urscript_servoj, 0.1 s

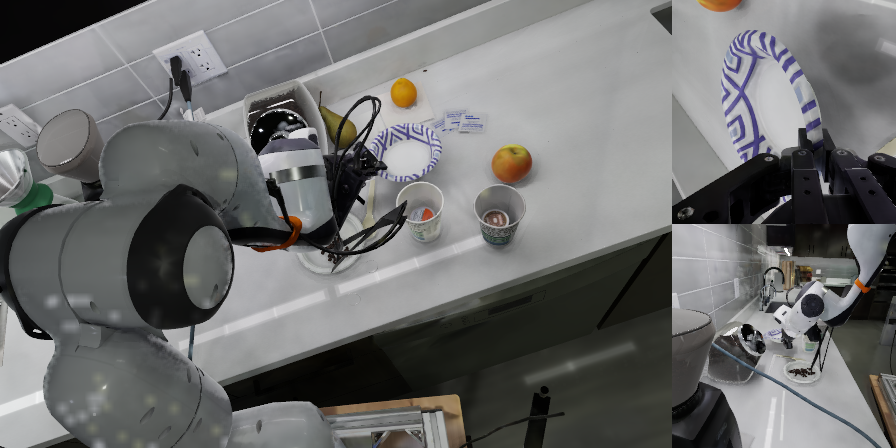R joints 7 12 -20 -136 -99 149 50, 544 -194 79, 40 -65 -65, -31 57 -76, 10. Camera -46 -298 925, 48 20 -85, -5 -97 -26
servoj([0.1286, 0.2073, -0.3495, -2.3819, -1.7278, 2.6068, 0.8736])
rq_move(226)

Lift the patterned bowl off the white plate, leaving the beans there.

servoj([0.1172, 0.3021, -0.3523, -2.3298, -1.7608, 2.6193, 0.9157])
rq_move(229)
